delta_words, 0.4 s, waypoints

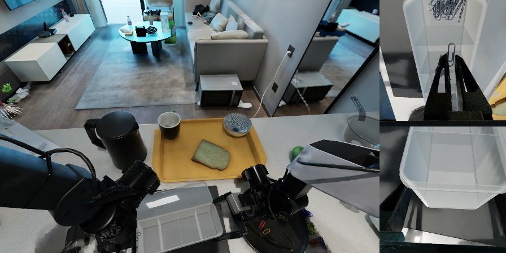R 69 540 128, -91 37 -20, -22 -1 97, 78. L -134 470 83, 2 100 3, -22 -3 98, 7. Camera 573, 0 74 68, 100 0 0

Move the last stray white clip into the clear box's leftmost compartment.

R right 0 close 16 L left 21 down 50 near 9 tipnear 1 ccw 1 close 7
